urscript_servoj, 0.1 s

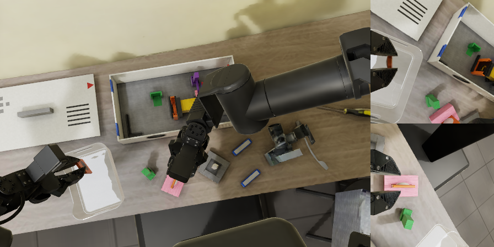R joints 85 -154 -59 -114 -30 10 48, 224 48 123, -43 27 -86, 53 85 0, 27. L joints 70 70 56 -146 36 52 -37, 272 302 160, 22 -37 -90, -87 -50 -1, 22. Camera 202 34 990, 16 -3 -99, -16 -99 0
servoj([1.4783, -2.6794, -1.0336, -1.9873, -0.5303, 0.1744, 0.8460]) # right
rq_move(192) # right
servoj([1.2211, 1.2191, 0.9710, -2.5502, 0.6228, 0.9135, -0.6532]) # left
rq_move(204) # left

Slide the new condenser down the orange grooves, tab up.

rq_move(194) # right
servoj([1.2346, 1.2505, 0.8966, -2.5019, 0.6146, 0.8579, -0.5949]) # left
rq_move(255) # left
